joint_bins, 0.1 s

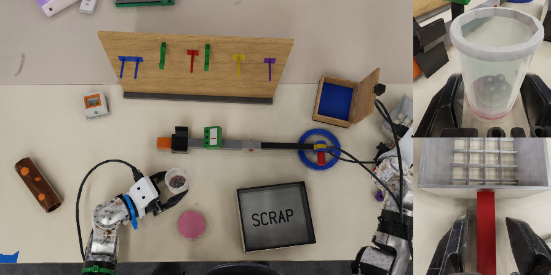R joints -28 -45 -14 23 60 55 -34, 326 -386 16, 50 -40 -76, -62 -78 0, 35. L joints 0 28 -4 2 -13 -4 -54, 254 95 26, 49 -82 -29, -86 -51 -1, 46. Camera 72 33 959, 29 0 -96, 0 -100 0

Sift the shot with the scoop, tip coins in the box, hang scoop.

128 128 128 128 128 128 127 0 128 128 128 128 128 128 128 3
